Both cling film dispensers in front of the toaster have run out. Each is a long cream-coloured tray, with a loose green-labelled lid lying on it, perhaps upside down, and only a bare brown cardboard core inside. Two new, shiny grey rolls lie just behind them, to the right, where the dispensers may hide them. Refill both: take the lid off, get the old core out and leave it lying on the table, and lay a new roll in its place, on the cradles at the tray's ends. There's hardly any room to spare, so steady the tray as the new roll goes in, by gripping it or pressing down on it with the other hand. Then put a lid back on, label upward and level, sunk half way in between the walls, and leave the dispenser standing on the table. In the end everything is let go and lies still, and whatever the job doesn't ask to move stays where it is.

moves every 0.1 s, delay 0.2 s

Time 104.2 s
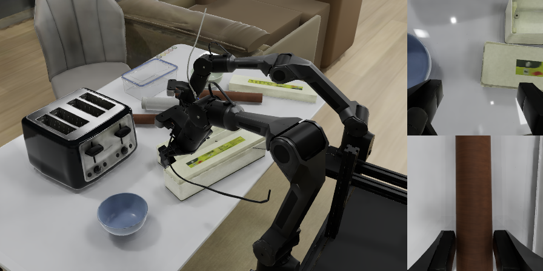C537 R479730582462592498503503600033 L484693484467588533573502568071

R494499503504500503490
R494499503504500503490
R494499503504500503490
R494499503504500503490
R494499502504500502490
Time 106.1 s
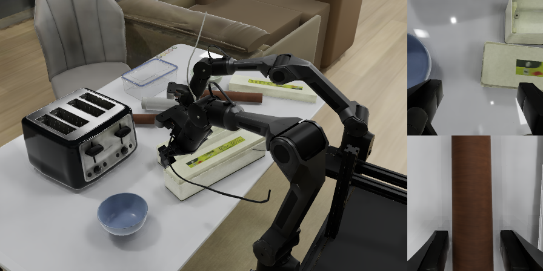C537 R479732582462592498503503600045 L483693485467588533573502568071

R497415507504501514500 L498487545
R505421529504504519513 L501488547500501500500
R513431551504508521513 L502489547
R518453561505510520506 L503497535
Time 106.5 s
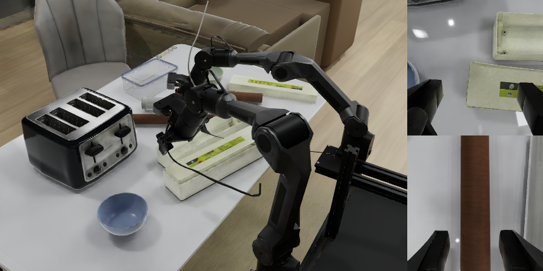C537 R479717583456590498502503600052 L482691500467588534574501567071

R518468560506511517500 L503505524
R509474537506507513500 L502504511
R499474518505503510500 L501497505
R494472507505501508500 L500490503502501503500
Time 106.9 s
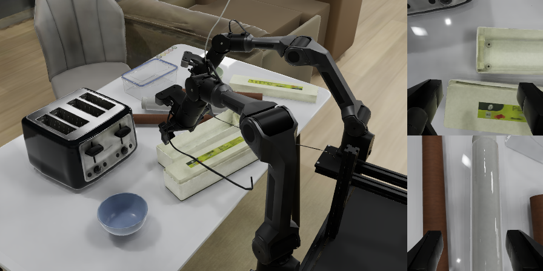C537 R487712599446584504513504599058 L483694509469589533574501567071

R493472502505500507500 L500489502502501503500
R493472502505500507500 L499489502502501503500
R493473502505500507500 L500489502502501503500
R493473502505500507500 L500489502502501503500
